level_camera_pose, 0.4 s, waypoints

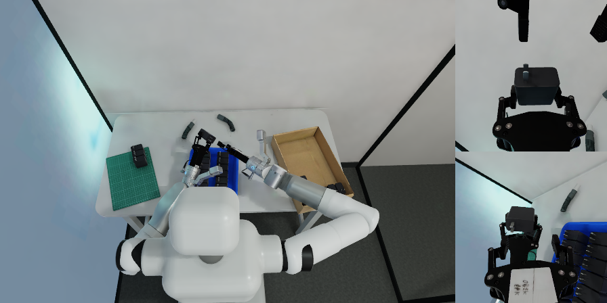R -8 964 631, -73 15 66, 48 81 34, 68. L -97 973 680, 32 -42 85, 48 85 23, 56. Camera 1218, 0 85 53, 100 0 0
R498741408427515566548581534068 L476743420532458585548585523056

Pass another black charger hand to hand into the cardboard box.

R494737407431509572540587528070 L480740421540456581541587527042
